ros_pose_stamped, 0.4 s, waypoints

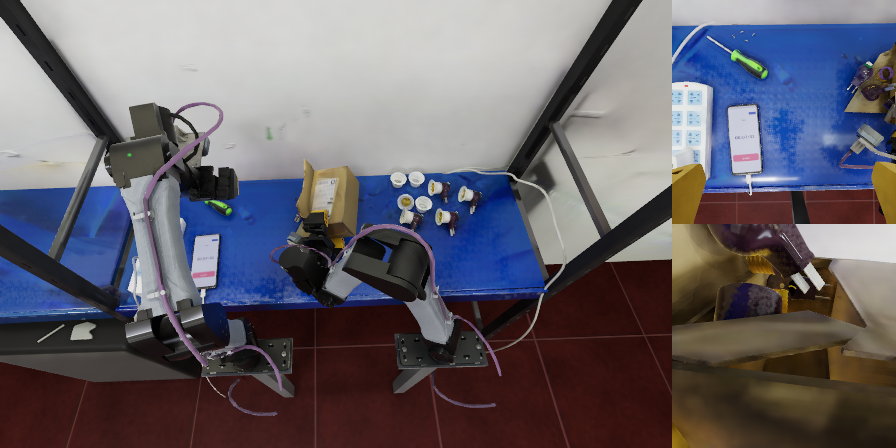R 306 23 92, 95 -31 -7, 19 38 91, 84. L 276 276 303, 46 -1 -89, 0 -100 1, 93. Camera -169 11 890, 51 0 -86, -3 -100 -2
right_pose: {position: {x: 0.3064, y: 0.0234, z: 0.0923}, orientation: {x: 0.484, y: 0.547, z: 0.274, w: 0.626}}
right_gripper: {position: 0.0841}
left_pose: {position: {x: 0.2760, y: 0.2764, z: 0.3031}, orientation: {x: 0.971, y: 0.002, z: 0.237, w: 0.007}}
left_gripper: {position: 0.0930}

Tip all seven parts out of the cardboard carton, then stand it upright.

right_pose: {position: {x: 0.3075, y: 0.0239, z: 0.1051}, orientation: {x: 0.446, y: 0.570, z: 0.210, w: 0.657}}
right_gripper: {position: 0.0781}
left_pose: {position: {x: 0.2760, y: 0.2764, z: 0.3032}, orientation: {x: 0.971, y: 0.002, z: 0.237, w: 0.007}}
